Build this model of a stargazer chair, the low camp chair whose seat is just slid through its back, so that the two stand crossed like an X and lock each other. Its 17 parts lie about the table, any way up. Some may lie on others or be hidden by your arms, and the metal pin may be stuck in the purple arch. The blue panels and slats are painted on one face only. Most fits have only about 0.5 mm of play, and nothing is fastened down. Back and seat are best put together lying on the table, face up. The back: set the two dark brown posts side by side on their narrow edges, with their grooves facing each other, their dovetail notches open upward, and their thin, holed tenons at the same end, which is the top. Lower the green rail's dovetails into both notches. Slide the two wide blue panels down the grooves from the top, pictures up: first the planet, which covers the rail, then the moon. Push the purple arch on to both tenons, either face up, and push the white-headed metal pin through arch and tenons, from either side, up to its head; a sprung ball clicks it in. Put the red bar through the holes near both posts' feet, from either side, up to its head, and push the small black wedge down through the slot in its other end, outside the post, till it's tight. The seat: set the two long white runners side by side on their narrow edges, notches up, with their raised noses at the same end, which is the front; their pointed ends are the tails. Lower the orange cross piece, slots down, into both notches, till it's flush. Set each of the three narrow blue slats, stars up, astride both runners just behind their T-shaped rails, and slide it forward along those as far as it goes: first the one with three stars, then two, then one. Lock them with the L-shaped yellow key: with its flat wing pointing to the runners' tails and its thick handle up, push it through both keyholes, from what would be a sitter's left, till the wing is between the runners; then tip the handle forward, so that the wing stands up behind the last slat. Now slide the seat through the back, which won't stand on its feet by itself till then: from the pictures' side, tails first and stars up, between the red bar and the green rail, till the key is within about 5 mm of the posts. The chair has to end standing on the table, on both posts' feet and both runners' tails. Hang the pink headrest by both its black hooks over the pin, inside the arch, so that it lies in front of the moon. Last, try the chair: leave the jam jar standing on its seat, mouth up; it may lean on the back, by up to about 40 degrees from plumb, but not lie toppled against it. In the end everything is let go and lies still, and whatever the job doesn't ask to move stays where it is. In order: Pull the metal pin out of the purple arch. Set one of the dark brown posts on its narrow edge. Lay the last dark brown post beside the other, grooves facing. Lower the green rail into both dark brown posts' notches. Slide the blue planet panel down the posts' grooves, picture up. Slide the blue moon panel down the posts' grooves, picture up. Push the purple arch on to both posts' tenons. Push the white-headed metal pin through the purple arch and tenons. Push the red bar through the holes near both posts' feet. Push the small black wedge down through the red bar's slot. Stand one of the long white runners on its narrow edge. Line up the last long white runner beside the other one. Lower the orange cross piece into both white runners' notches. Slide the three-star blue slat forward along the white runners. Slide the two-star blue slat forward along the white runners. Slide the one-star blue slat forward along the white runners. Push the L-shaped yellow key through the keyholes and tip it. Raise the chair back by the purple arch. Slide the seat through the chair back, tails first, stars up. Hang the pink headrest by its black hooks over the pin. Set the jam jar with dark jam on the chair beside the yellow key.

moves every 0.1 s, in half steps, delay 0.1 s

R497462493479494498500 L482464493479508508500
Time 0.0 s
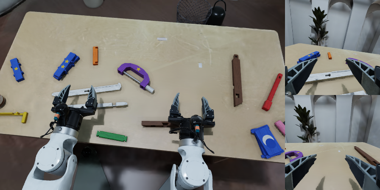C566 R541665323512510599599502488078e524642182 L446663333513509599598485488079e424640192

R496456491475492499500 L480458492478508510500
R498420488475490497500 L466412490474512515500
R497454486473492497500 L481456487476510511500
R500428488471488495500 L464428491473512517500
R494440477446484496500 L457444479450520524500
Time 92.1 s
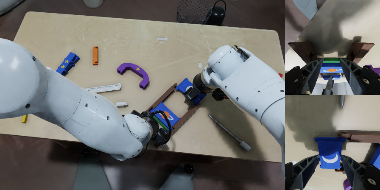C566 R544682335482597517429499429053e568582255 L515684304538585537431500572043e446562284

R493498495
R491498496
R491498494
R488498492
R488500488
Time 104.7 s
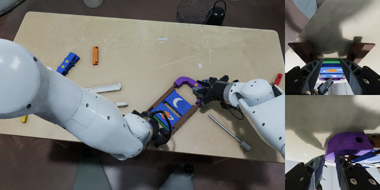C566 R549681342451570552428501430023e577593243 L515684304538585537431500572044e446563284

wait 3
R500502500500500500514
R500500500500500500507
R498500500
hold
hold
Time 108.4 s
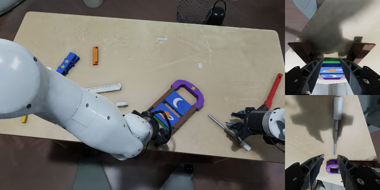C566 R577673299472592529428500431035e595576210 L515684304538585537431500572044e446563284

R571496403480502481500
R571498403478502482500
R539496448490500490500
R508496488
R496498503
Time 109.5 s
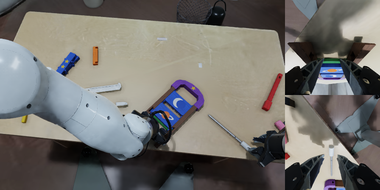C566 R589678283484597518428501430035e596575202 L515684304538585537431500572044e446563284

R498522498
R498520502
R498520500
R500514500
R498514500
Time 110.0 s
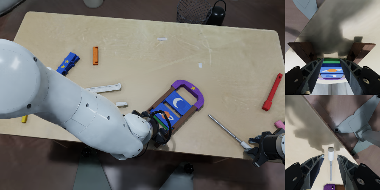C566 R589682283484597518428501430035e595576205 L515684304538585537431500572044e446563284

R498514500
R498516500
R500516500
R500510500500500500465
R500504498500500500465
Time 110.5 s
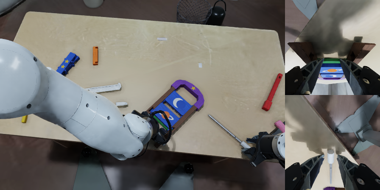C566 R588685283484597518428501430020e595576206 L515684304538585537431500572044e446562284

R500502498500500500480
R500502498500500500484
R500502498500500500484
R500502498500500500484
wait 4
R500484498 L492480491
R500466498 L482458481
R501454506 L476446478
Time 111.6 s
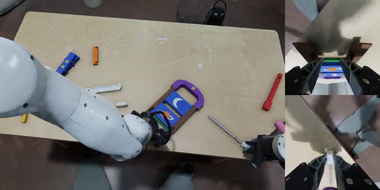C566 R588683282484597517428500430016e595576206 L513680302538585536431500572044e444560284

R500452508 L476446480
R479492520502502502490 L492460501490476490500
R458532534503502504490 L508474521480452479500
R460536526 L513486528477444476500
R477524517 L513490528475444476500
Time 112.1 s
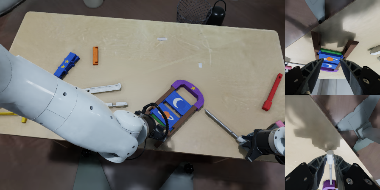C566 R582682287482597519428500431016e595576207 L512671303538585538415516550044e436557285

R492510512 L513494526475446476500e454550513
R499502504 L513494528475444476500e457554510
L513498526473444475500
L515496528475444476500
L513498528475444476500
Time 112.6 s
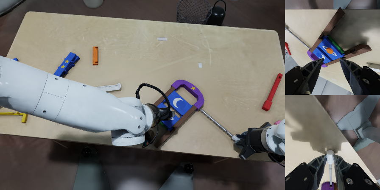C566 R581684288482597519428500431016e595577210 L515669311537585538409541496044e427569287

L515498526475446476500
L513502526475444476500
L515502526475444476500
L513504526475446476500
L513504528475444476500
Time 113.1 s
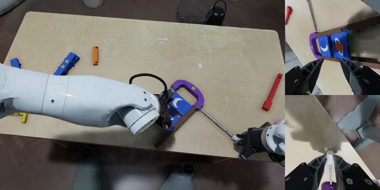C566 R581684289482597519428500431016e595577210 L519669318536586538435552444044e424582287

L513506528475444476500
L515506526475444474500
L515506524475444474500
L516506521475446476500
L516506521473446477500
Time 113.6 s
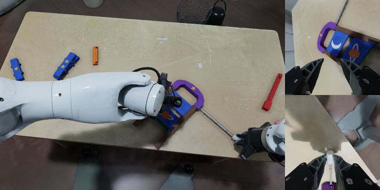C566 R581684289482597519428500431016e595577210 L521669326535586538485545412044e425596283

L517506523473446475500
L515506524475444474500
L516508521473444475500
L512502530476442478500
L514500530478444478500
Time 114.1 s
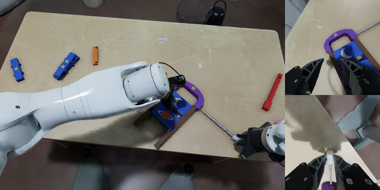C566 R581684289482597519428500431016e595577210 L525670333535586536540521411044e430606279

L515504526475446476500
L517506523473446475500
L510506510483468485500e522512490
L507504497495492495500e504496501
L496500503
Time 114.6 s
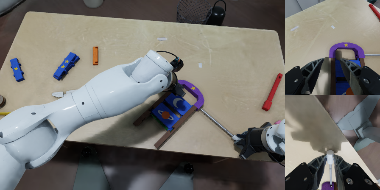C566 R581684289482597519428500431016e595577210 L528671337536587535569500428044e437612275

hold
hold
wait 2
L509516506
L517530513498502500500
L518532509
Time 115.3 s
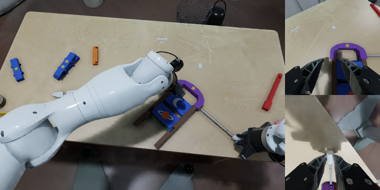C566 R581684289482597519428500431016e595577210 L530674338537587534569500427044e438610276

L510518508
L509516504e514476512
L509516506e514472512
L504512511
L505508503
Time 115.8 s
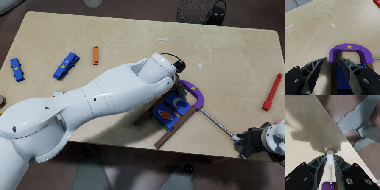C566 R581684289482597519428500431016e595577210 L532678341536587534569500428044e443606277

L504508501
L507512503
L507514505e519486503
L507512503e517484503
L503504504502502502460
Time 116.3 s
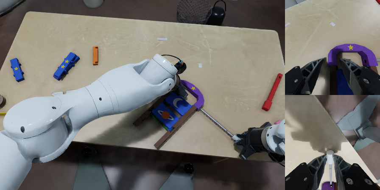C566 R581684289482597519428500431016e595577210 L533681342536587534569500428044e446605277

L504500499500500502460
L502500500500500500471
L502500500500500500477
L502500500500500500477
L502500498500500500477
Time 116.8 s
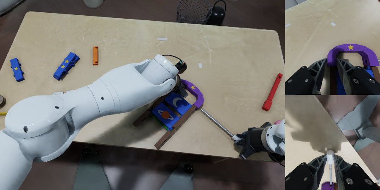C566 R581684289482597519428500431016e595577210 L533681342536587535569501427024e447604277

hold
hold
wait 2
R498498500
R496498501502502502490
R492496501
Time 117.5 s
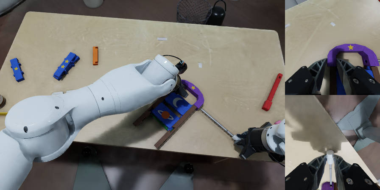C566 R581683289482596519427500431016e595577210 L533681342536587535569501427024e447604277

R494498499
R493498503
R495500505
R493500507
R493500507
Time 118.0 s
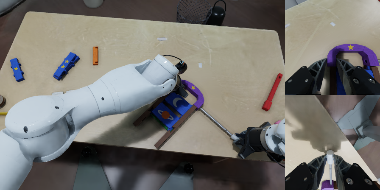C566 R579683289482596520427500432016e595577210 L533681342536587535569501427024e447604277

R493500507
R493500507
R493500507
R493502507
R491502508
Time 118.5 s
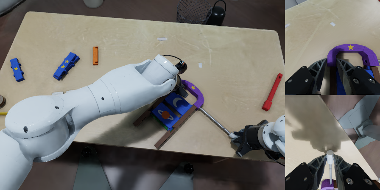C566 R578683291482596520427500432016e595577212 L533681342536587535569501427024e447604277

R491500508
R495500505
R496500503
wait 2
R495502507
R492502512502500502490
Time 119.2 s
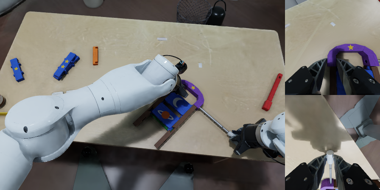C566 R577683292482596520427500432016e594577213 L533681342536587535569501427024e447604277

R492502512
R494502511502500502490
R492502512503498504490
R492502512
R490500512
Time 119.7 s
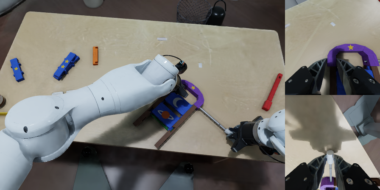C566 R575684295480596521427500431016e594578215 L533681342536587535569501427024e447604277

R490500512
R492500510
R492500510
R492500510
R494500509
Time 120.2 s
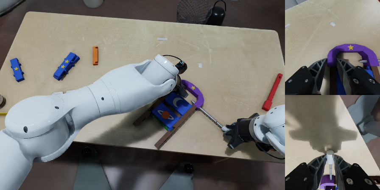C566 R572684297479595521428500431016e593578217 L533681342536587535569501427024e447604277

R492502510
R490502510
R493500507
R493500507
R492500510
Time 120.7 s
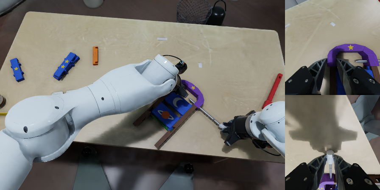C566 R570684300479595521428500431016e592578220 L533681342536587535569501427024e447604277

R492500510
R492500510
R492500510
R492500510
R492500510
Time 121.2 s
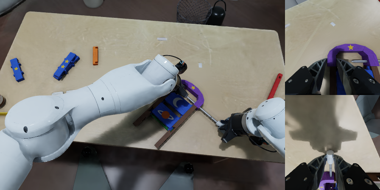C566 R568683302479595521428500431016e592579222 L533681342536587535569501427024e447604277

R492500510
R494500509
R492500510
R490500510
R492500510
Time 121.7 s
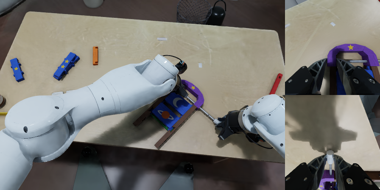C566 R566683304480596521428500431016e591579224 L533681342536587535569501427024e447604277

R492500510
R492500510
R492500510
R492500510
R492500512
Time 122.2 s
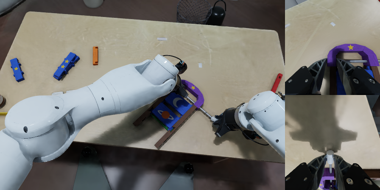C566 R564683306479596521428500431016e590579226 L533681342536587535569501427024e447604277

R492500510
R492500510
R492500510
R492500510
R492500510
